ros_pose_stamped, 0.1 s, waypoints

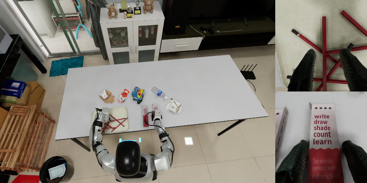R 419 -187 16, 84 -5 -54, -6 -100 -1, 48. L 363 239 53, 28 18 -94, -1 -98 -19, 34. Camera -101 -13 1185, 54 -2 -84, -3 -100 0
right_pose: {position: {x: 0.4195, y: -0.1872, z: 0.0157}, orientation: {x: 0.878, y: -0.029, z: 0.478, w: 0.011}}
right_gripper: {position: 0.0481}
left_pose: {position: {x: 0.3632, y: 0.2391, z: 0.0534}, orientation: {x: -0.986, y: 0.019, z: -0.140, w: 0.092}}
left_gripper: {position: 0.0337}

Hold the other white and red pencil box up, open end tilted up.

right_pose: {position: {x: 0.4198, y: -0.1827, z: 0.0154}, orientation: {x: 0.877, y: -0.023, z: 0.479, w: 0.016}}
right_gripper: {position: 0.0034}
left_pose: {position: {x: 0.3635, y: 0.2391, z: 0.0537}, orientation: {x: -0.985, y: 0.016, z: -0.144, w: 0.094}}
left_gripper: {position: 0.0340}
